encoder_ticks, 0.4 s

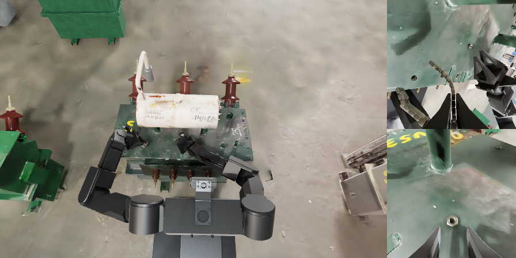R joints -39 9 71 -79 -45 -15 27, 476 131 28, 55 66 -52, 74 -67 -7, 30. L joints 25 -51 -20 92 104 39 -74, 425 317 106, 18 -67 -72, 39 -62 68, 6. Camera -93 44 1251, 47 -1 -88, 2 -100 2
1601,2150,2859,1148,1537,1876,2353,30,2330,1469,1816,3089,3229,2492,1206,6

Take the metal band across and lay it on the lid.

1596,2129,2862,1193,1537,1890,2335,30,2386,1403,1736,3088,3118,2388,1256,0
